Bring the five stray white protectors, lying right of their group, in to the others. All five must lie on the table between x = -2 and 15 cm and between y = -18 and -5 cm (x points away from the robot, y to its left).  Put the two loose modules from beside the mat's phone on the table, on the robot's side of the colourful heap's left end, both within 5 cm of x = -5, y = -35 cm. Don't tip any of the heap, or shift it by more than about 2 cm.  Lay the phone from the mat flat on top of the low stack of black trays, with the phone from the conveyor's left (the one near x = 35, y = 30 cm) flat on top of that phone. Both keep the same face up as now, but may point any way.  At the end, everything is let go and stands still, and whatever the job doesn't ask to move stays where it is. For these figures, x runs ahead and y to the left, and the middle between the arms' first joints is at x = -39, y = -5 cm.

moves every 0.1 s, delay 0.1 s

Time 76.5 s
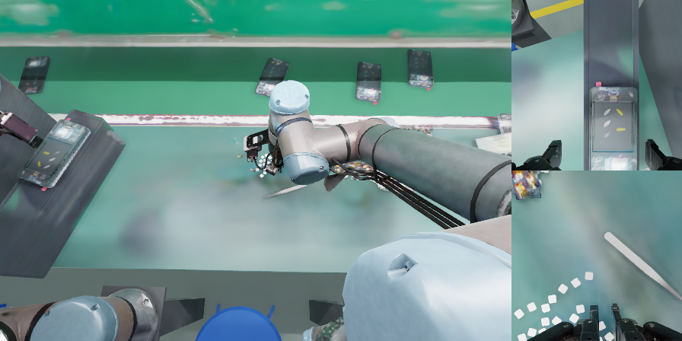C565 R511686338499600500453500412016 L375627326500600500405499532088

R443503498500485499500
R469502497500492499500
R485502498500496500500
R493502499
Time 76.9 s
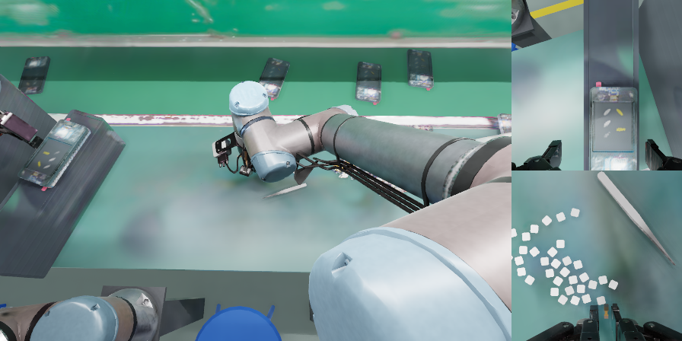C565 R495686338500600500467500405016 L375627326500600500405499532088

R497501499
hold
hold
hold
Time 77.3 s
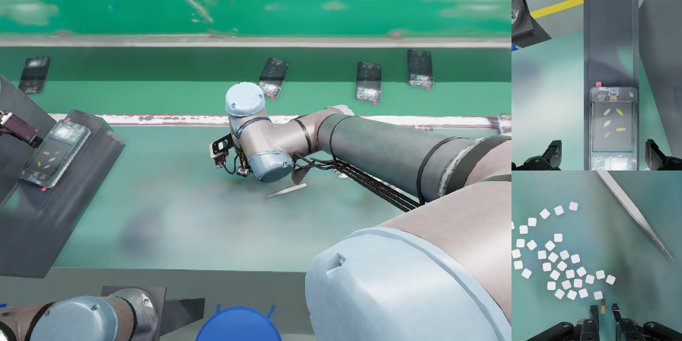C565 R494686338500600500469500405016 L375627326500600500405499532088

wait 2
R501503500500501500500
R502506501499502499500
R501508500
R501509500
R501507500
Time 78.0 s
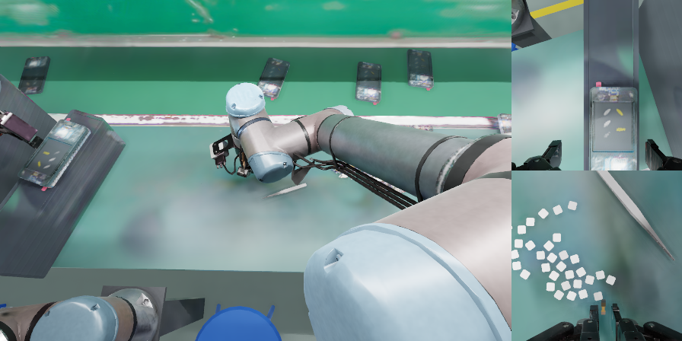C565 R494687338500600499468499405016 L375627326500600500405499532088

R500505501
R500503501
hold
R500501500500500500484
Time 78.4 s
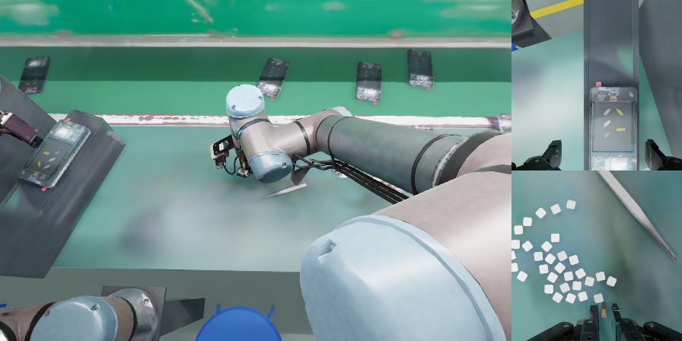C565 R494689338500600499467499406016 L375627326500600500405499532088

R500500500500500500484
R500500500500500500484
hold
R514491496500500500495
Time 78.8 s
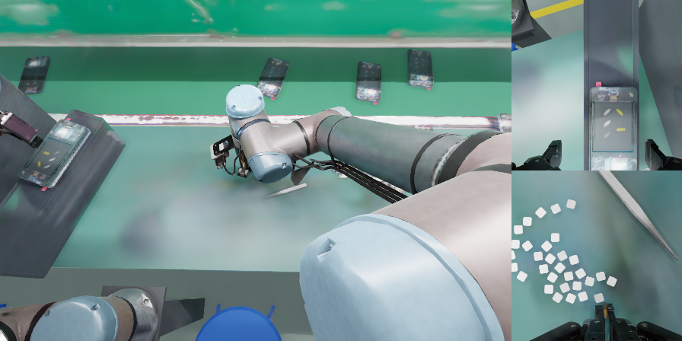C565 R494689338500600499467499406004 L375627326500600500405499532088

R527482493
R526482493
R521486494
R513491496
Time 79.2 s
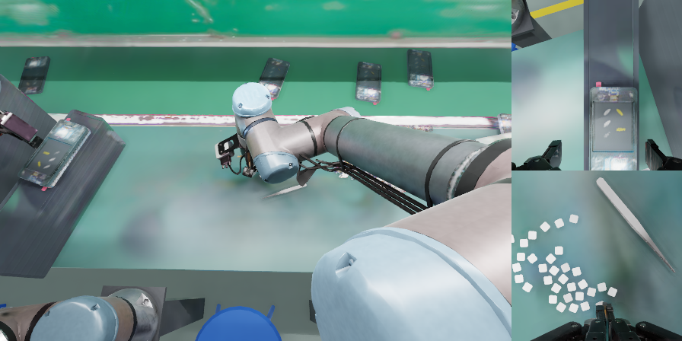C565 R498686337500600499467499406003 L375627326500600500405499532088

R507495497
R504497498
R502499499
hold
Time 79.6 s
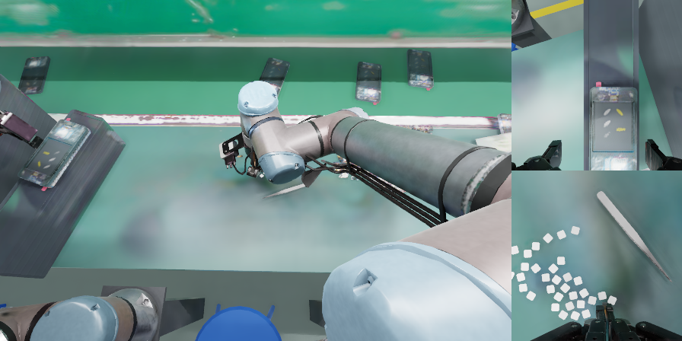C565 R500685336500600499467499406003 L375627326500600500405499532088

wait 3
R507500501500501500497
R527499503500504500497
R556498505500507500497
R588498503501511500497
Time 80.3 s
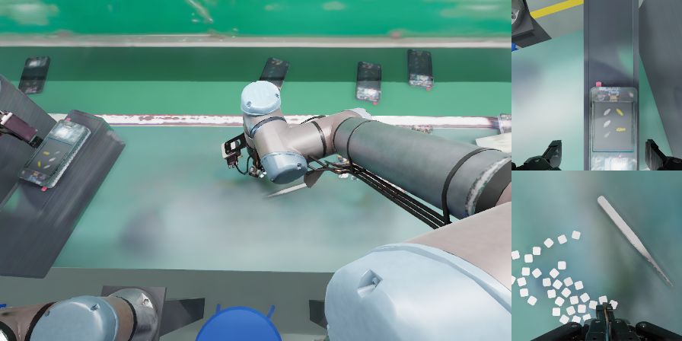C565 R503685336500600499466499406003 L375627326500600500405499532088

R617498497501515500497
R636500486501518500497
R609501485500514500497
R612503474500516500497
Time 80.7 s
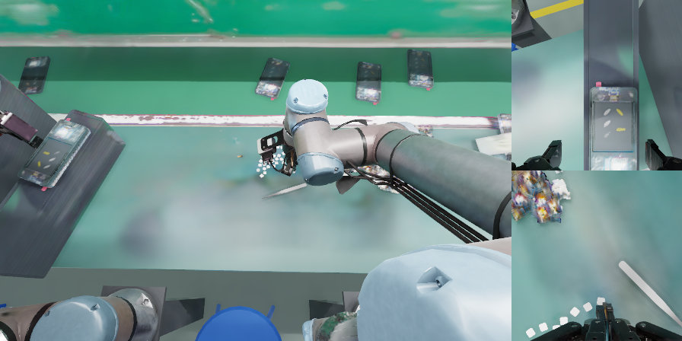C565 R528684336500600499456500410003 L375627326500600500405499532088

R608505463500516500497
R608508453500518500497
R600509448500517500497
R582510449500516500497
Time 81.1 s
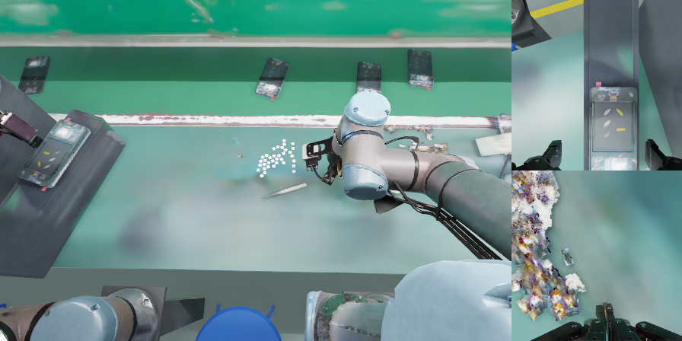C565 R555685329500600499444499417003 L375627326500600500405499532088

R560509458500512500497
R537506471500508500497
R521504483501505500497
R510502492
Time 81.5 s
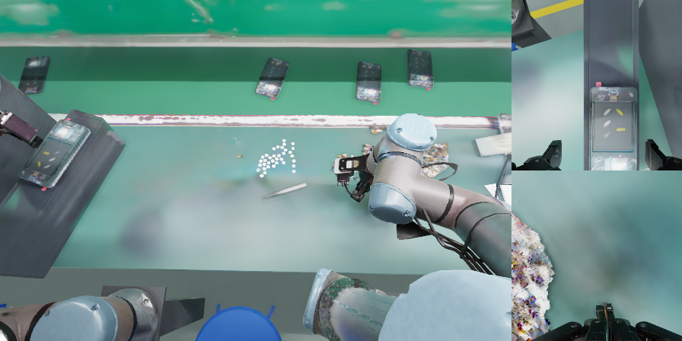C565 R571687318500600499436499424003 L375627326500600500405499532088

R505501497
R502500499
hold
hold
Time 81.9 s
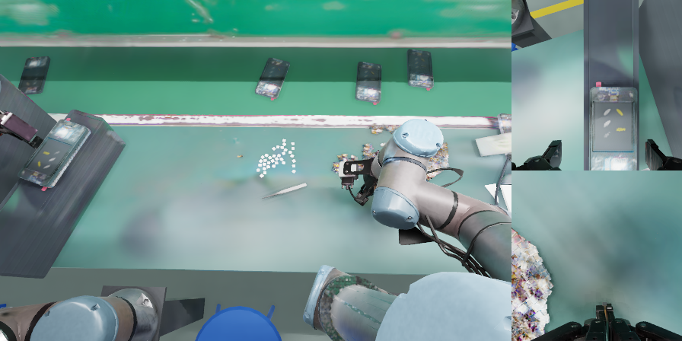C565 R573687317500600500434500425003 L375627326500600500405499532088

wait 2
R500502500
R500503500
R500505500
R500505500
R500504500499500500514
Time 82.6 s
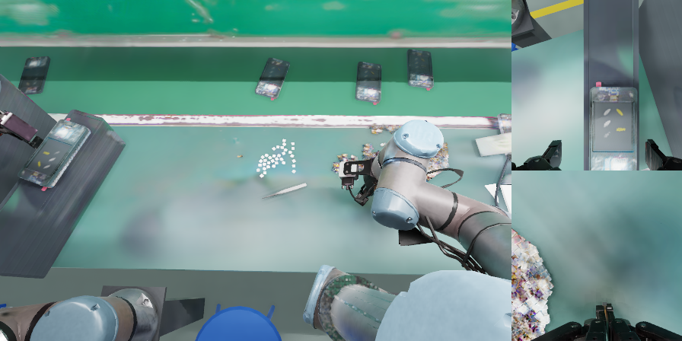C565 R573688317500600500434500425003 L375627326500600500405499532088

R500502500499500500513
R500501500499500500513
R500500500500500500513
R500494500
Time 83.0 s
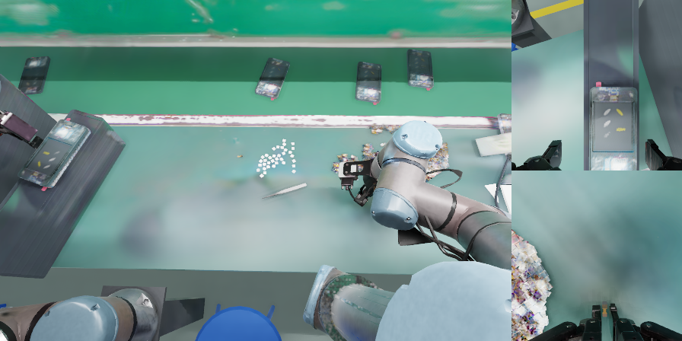C565 R573689317500600500434500425014 L375627326500600500405499532088

R500489500
R500489500
R500491500
R500494500
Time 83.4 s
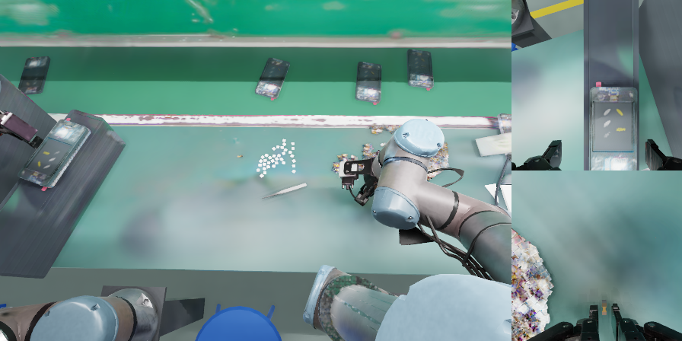C565 R573687317500600500434500425016 L375627326500600500405499532088

R500496500
R500498500
hold
hold
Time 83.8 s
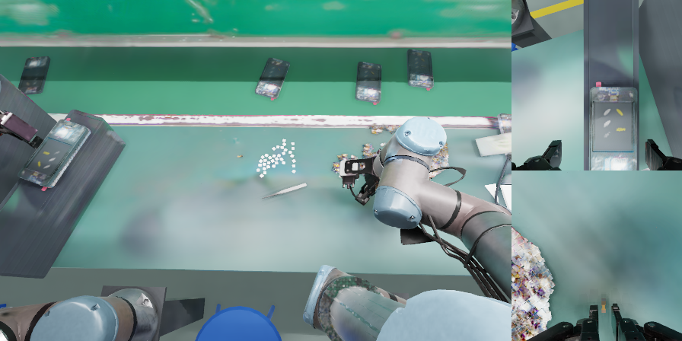C565 R573685317500600500434500425016 L375627326500600500405499532088

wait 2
R497500505500498500500
R488498516500493500500
R473494533500486500500
R452491551500478500500
R427489567499471500500
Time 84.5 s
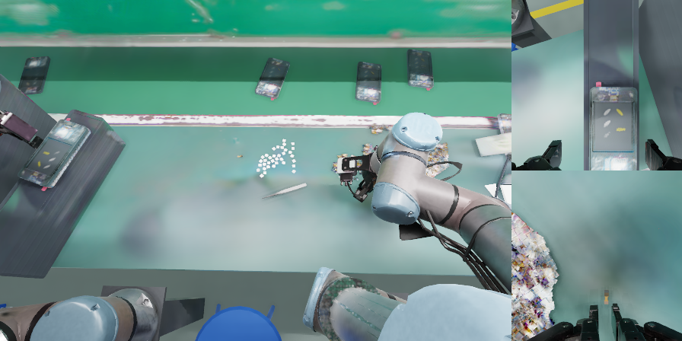C565 R570685320500600500438500422016 L375627326500600500405499532088

R399490577499464500500
R413493561499471500500
R392497560500468500500
R372501553500466500500
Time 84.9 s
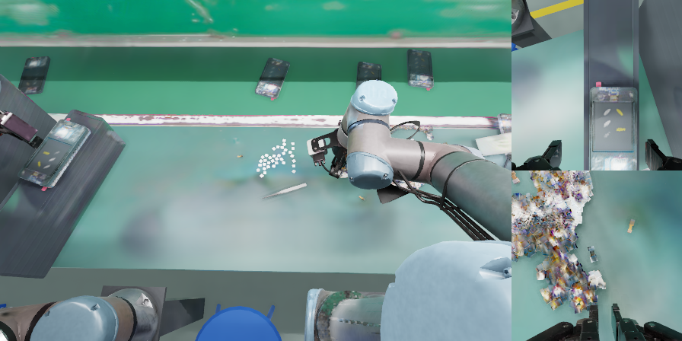C565 R552682337500600500460500408016 L375627326500600500405499532088

R394502539500472500500
R374506532500469500500
R364509521500469500500
R390509513500475500500
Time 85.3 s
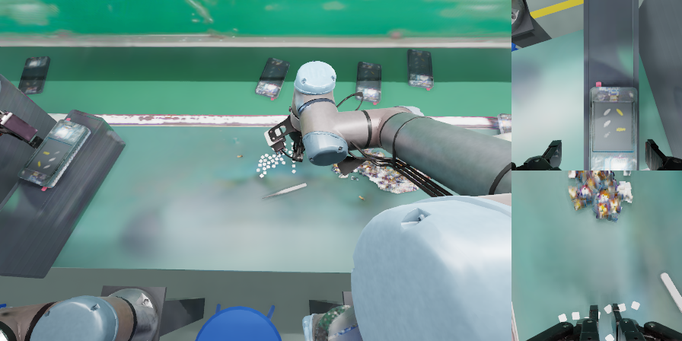C565 R524683348500600500484500401016 L375627326500600500405499532088

R386511505500476500500
R397511498500478500500
R414510495499482500500
R438508495499487500500
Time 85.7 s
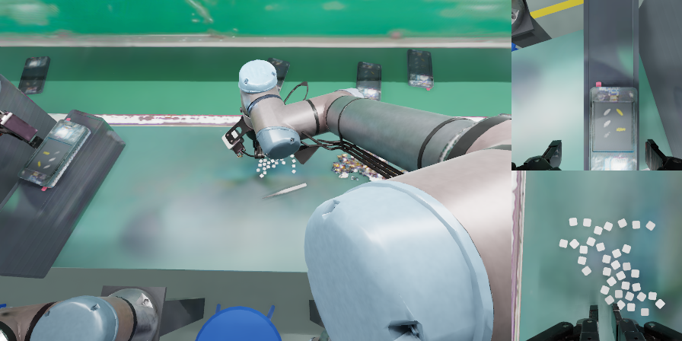C565 R497685351500600500505500400016 L375627326500600500405499532088

R462505495499492500500
R479503497500496500500
R490502498
R495501499
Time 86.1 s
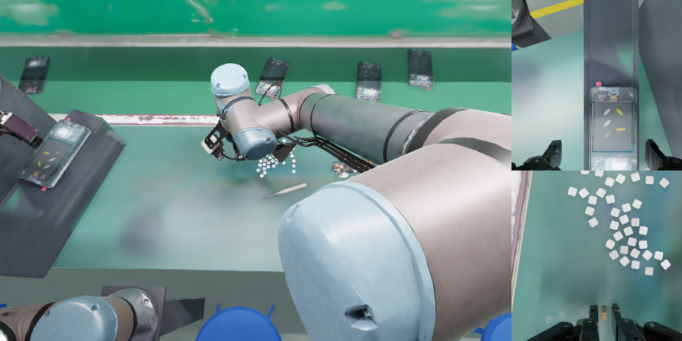C565 R485686350500600499514499401016 L375627326500600500405499532088

R498501499
hold
hold
hold
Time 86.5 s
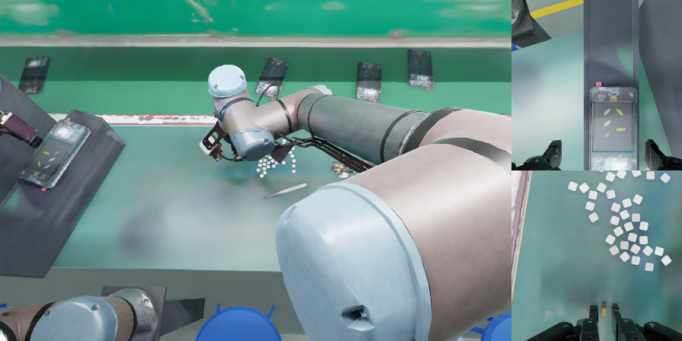C565 R484687349500600500514500401016 L375627326500600500405499532088

hold
R501503500500501500500
R500505499500502500500
R500507500
R500508500
R500507500
R500505500
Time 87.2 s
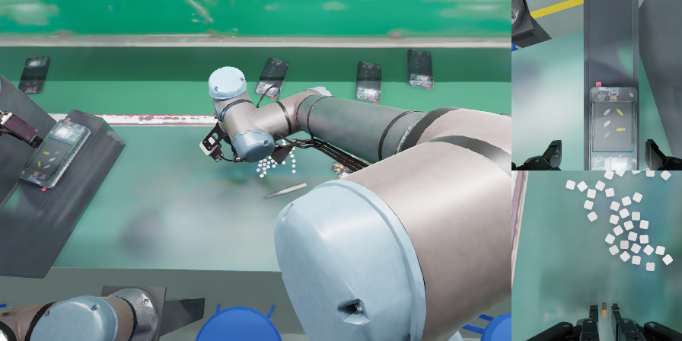C565 R484688349500600500513500401016 L375627326500600500405499532088

R500503500
R500502500
R500501500499500500483
R500501499499500500483
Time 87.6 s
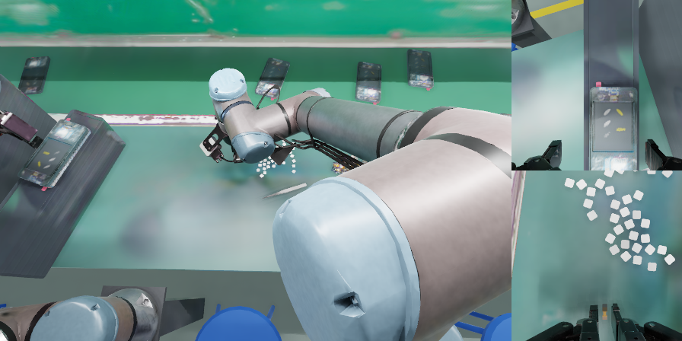C565 R484689349500600500512500401016 L375627326500600500405499532088

R500500499499500500483
hold
R515481494500500500494
R531463488
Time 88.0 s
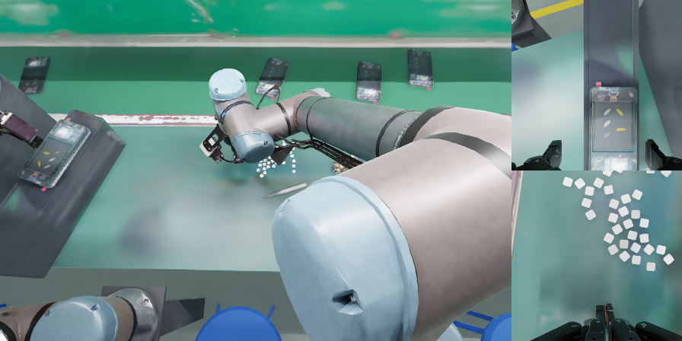C565 R484689349500600499512499401003 L375627326500600500405499532088

R530464489
R524471490
R515483494
R508491496
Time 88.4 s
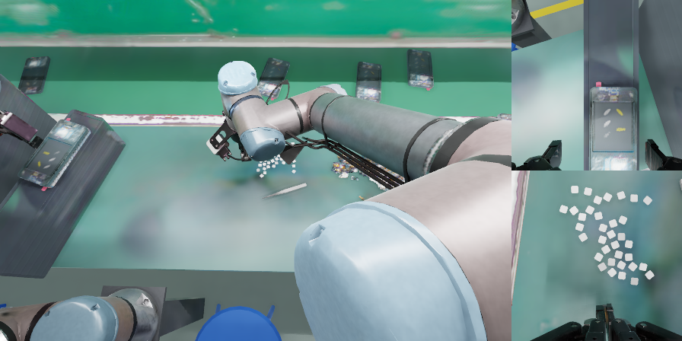C565 R490682347500600499512499401004 L375627326500600500405499532088

R504495498
R502498499
hold
hold
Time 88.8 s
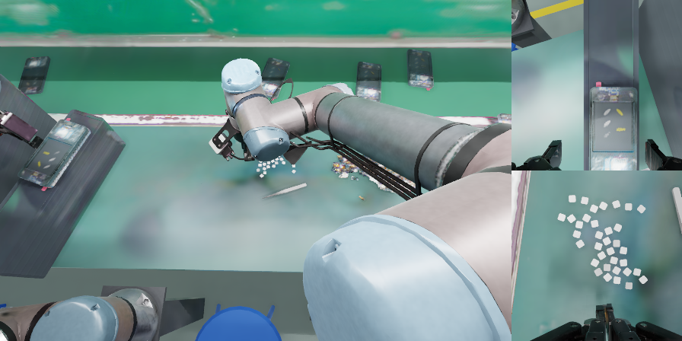C565 R492680346500600499512499401004 L375627326500600500405499532088

R499502501
R499501501
R499501501
R499501501
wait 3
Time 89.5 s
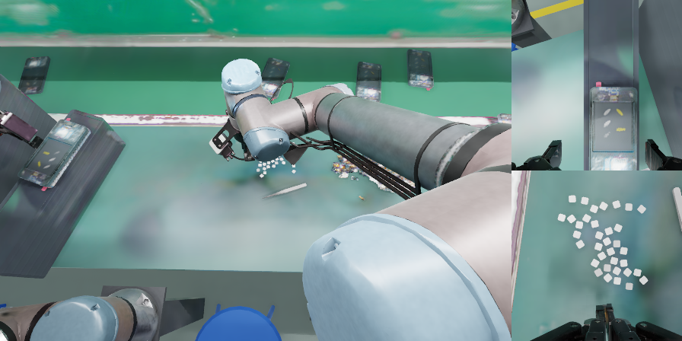C565 R492680346500600499512499401004 L375627326500600500405499532088

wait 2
R508500500
R530501500
R562501499
R597503494
R627505483
R607505483
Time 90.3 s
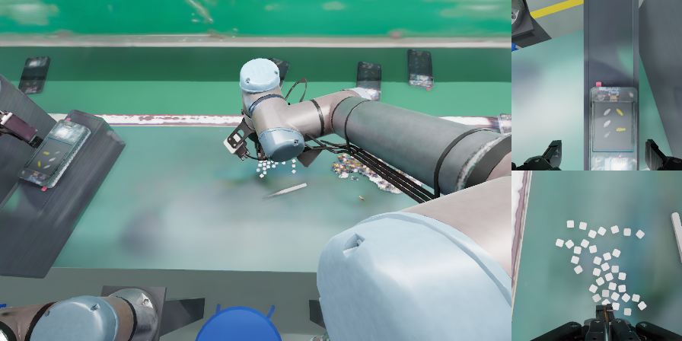C565 R504680346500600499512499401004 L375627326500600500405499532088

R618508470
R621511456
R596510461
R598513448
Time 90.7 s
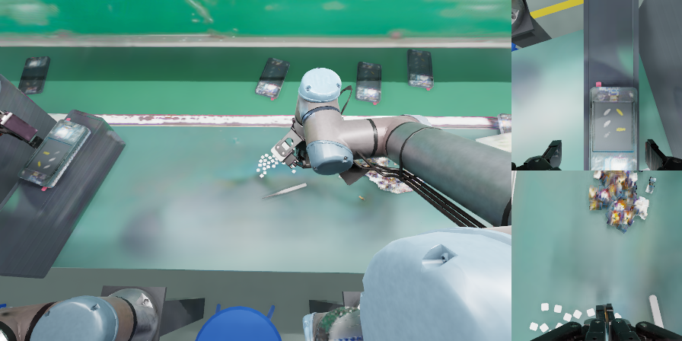C565 R533682340500600499512499401004 L375627326500600500405499532088

R592516440
R586518433
R573519434
R554516446
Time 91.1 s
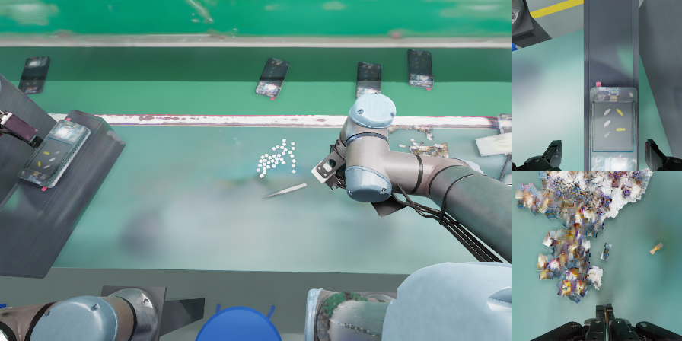C565 R556685327500600499512499401004 L375627326500600500405499532088

R534511462
R519507477
R509504487
R504502493
